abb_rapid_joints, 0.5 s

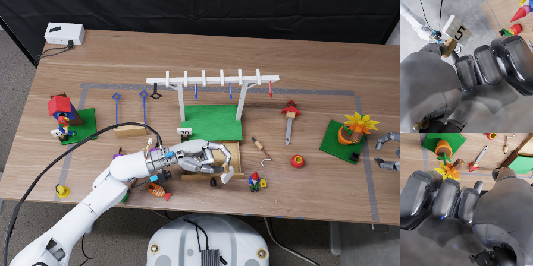R joints -132 -60 68 -111 15 15 27, 400 -423 282, 12 52 -85, -95 30 4, 25, tips -46 -148 234, -42 -179 234, -20 -146 137, 1 -146 132, 19 -154 122. L joints 48 43 39 -94 -33 -29 -39, 364 -25 230, -56 -83 4, 81 -56 -17, 10, tips -29 160 228, -30 178 230, -8 146 136, 12 148 131, 31 153 121. Camera 26 25 1133, 43 2 -90, 5 -100 0
T_ROB_R: MoveAbsJ [-131.7,-59.7,68.5,-111.4,14.9,15.0,27.0], vmax, fine, tool0;
T_ROB_R: g_MoveTo 25.5;
T_ROB_R: Set_thumb [-45.6,-148.4,234.2];
T_ROB_R: Set_index [-42.1,-179.0,234.0];
T_ROB_R: Set_middle [-20.3,-145.7,137.1];
T_ROB_R: Set_ring [0.6,-146.2,131.6];
T_ROB_R: Set_little [19.5,-153.7,122.0];
T_ROB_L: MoveAbsJ [48.3,43.4,39.3,-93.6,-32.9,-29.0,-39.5], vmax, fine, tool0;
T_ROB_L: g_MoveTo 9.6;
T_ROB_L: Set_thumb [-29.5,159.9,227.9];
T_ROB_L: Set_index [-30.3,178.2,229.8];
T_ROB_L: Set_middle [-7.8,146.1,136.2];
T_ROB_L: Set_ring [12.4,147.9,130.5];
T_ROB_L: Set_little [31.0,153.5,120.7];

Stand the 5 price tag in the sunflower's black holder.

T_ROB_R: g_MoveTo 27.3;
T_ROB_R: Set_thumb [-45.5,-148.6,234.1];
T_ROB_R: Set_index [-42.1,-178.8,233.9];
T_ROB_L: MoveAbsJ [54.0,41.9,40.1,-94.0,-49.3,-23.1,-41.6], vmax, fine, tool0;
T_ROB_L: g_MoveTo 0.0;
T_ROB_L: Set_middle [-7.9,146.2,136.1];
T_ROB_L: Set_ring [12.5,147.8,130.6];
